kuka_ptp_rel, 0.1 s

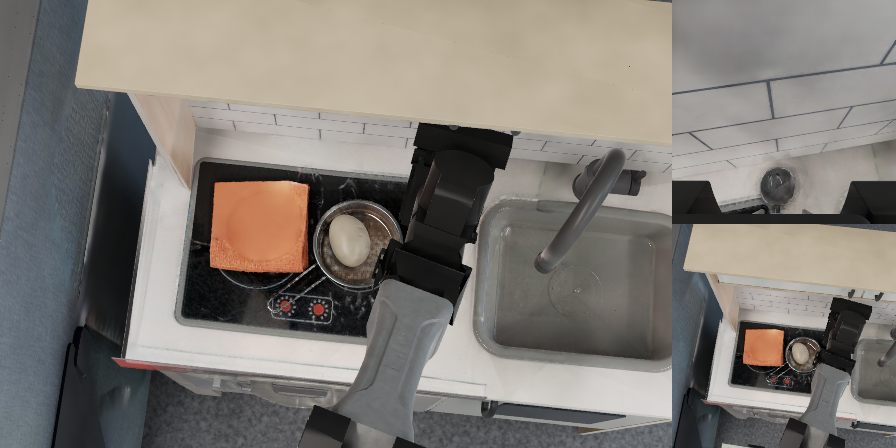R joints -15 112 69 0 -4 -4, 473 -118 48, 72 -12 -68, -17 -99 0, 31. Camera 161 -30 1217, 22 2 -98, 10 -99 0

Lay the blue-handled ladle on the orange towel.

PTP_REL {A1 -0.04, A2 0.34, A3 0.05, A4 0.22, A5 -0.19, A6 -0.20}
GRIP(30.9)
